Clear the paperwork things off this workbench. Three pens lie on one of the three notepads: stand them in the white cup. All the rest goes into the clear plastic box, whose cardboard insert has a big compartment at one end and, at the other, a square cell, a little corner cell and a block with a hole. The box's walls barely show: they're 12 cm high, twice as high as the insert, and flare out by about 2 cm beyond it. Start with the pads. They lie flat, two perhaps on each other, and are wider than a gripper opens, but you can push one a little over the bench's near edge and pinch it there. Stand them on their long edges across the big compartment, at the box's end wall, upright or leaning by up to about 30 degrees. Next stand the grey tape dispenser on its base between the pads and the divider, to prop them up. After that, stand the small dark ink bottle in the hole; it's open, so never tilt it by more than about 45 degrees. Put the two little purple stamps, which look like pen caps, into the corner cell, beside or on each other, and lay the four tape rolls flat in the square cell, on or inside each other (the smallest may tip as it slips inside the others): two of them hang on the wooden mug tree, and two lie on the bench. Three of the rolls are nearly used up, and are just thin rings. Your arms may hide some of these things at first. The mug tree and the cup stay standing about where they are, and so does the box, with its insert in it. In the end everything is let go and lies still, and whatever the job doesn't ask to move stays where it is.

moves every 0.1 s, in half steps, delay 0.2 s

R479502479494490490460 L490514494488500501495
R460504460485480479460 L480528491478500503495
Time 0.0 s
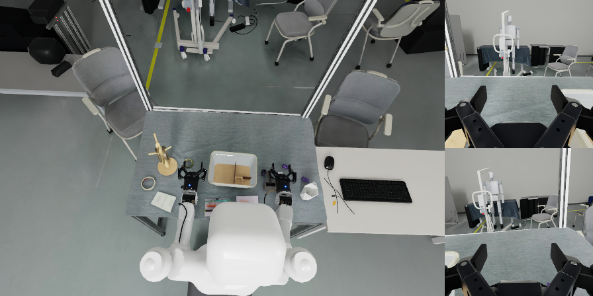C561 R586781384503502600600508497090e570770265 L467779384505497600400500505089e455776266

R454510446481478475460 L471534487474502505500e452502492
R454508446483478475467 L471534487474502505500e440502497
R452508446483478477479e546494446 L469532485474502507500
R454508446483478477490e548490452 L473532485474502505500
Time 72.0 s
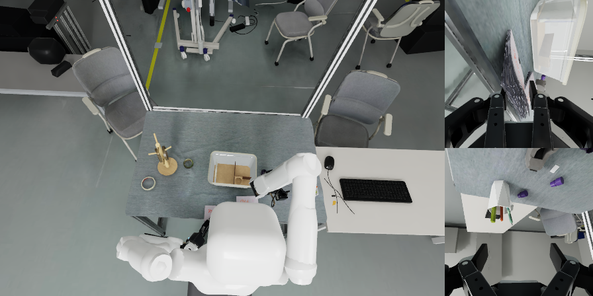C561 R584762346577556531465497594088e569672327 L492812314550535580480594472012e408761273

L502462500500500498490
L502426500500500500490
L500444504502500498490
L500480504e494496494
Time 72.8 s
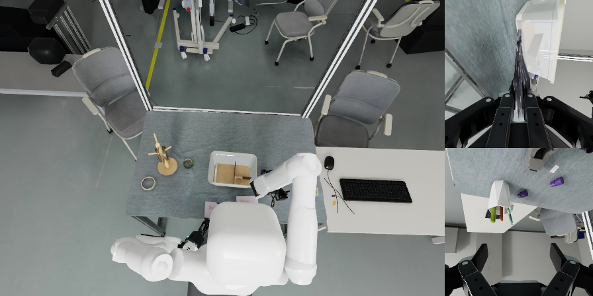C561 R584762346577556531465497594088e569672327 L492803313550534579481594472011e404759271

hold
L508472500514506501490
L516448499530512501490
L518440499536516500490
L516442499536516500490
L514444499534516502490e490494494
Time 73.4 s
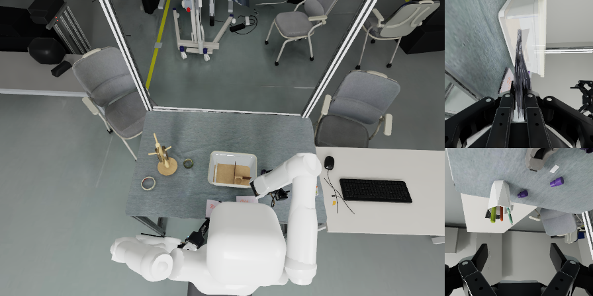C561 R584762346577556531465497594088e569672327 L494794313556520580479597490011e403758272

L514446499534518502490e490492494
L510450502532516503490
L510452504532518503490
L510452506534520502490
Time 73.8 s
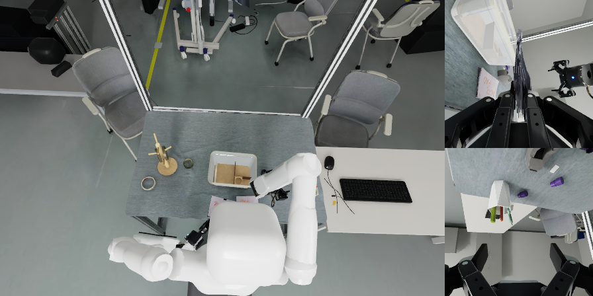C561 R584762346577556531465497594088e569672327 L497783312566501575478596518011e401756273

L508454506534520502490
L508458506534520504490
L508458508534520506490
L506460510534520506490
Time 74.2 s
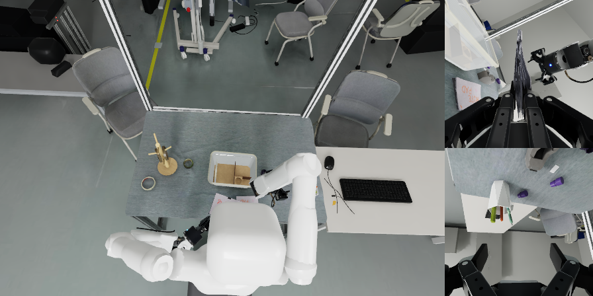C561 R584762346577556531465497594088e569672327 L500772312578484561481586547011e399752278

L504462510534520504490
L505466512534520506490
L505468512534520508490
L503468514534520506490
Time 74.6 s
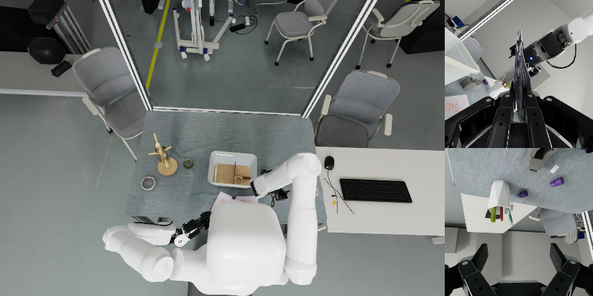C561 R584762346577556531465497594088e569672327 L501766313586475546486574566011e398748283

L503468516534520506490
L503472518534518508490e497480522
L501474518534518508490e497480522
L499476516532518509490
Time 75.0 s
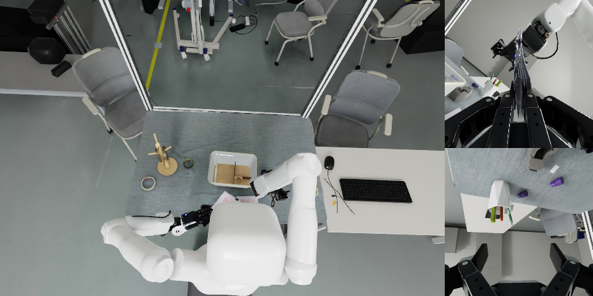C561 R584762346577556531465497594088e569672327 L502760315593471523495552585011e397743289

L501476518534518510490
L501478520534518510490
L501480520534518510490
L501482520536518510490
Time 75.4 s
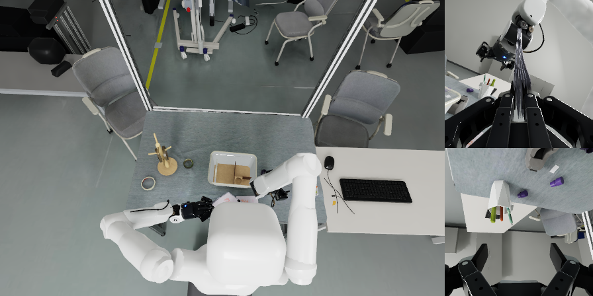C561 R584762346577556531465497594088e569672327 L502756318597475503505531595011e397738295

L501484520536516510490
L501484522534516510490e512458546
L501486522534516510490e514452547
L501488524537516512490
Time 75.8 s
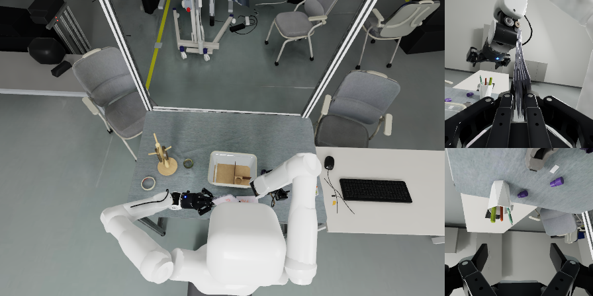C561 R584762346577556531465497594088e569672327 L501754321598483488514510599011e398733300

L501490522535516512490
L501490524535514512490
L501490526536514510490e518450537
L501492526537514512490e518444539
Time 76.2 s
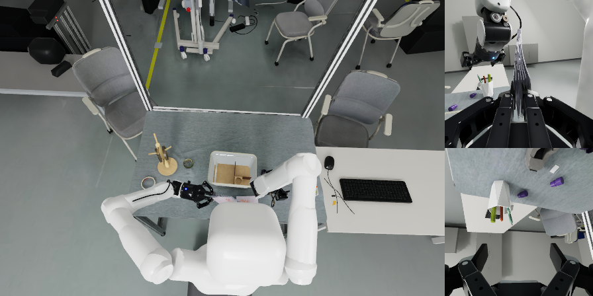C561 R584762346577556531465497594088e569672327 L501753325597497474525487596011e401725308

L501496526537512514490
L499496526535512514490
L499500526535512514490e517452527
R494518496498502508482 L499500528537510514490e519444527
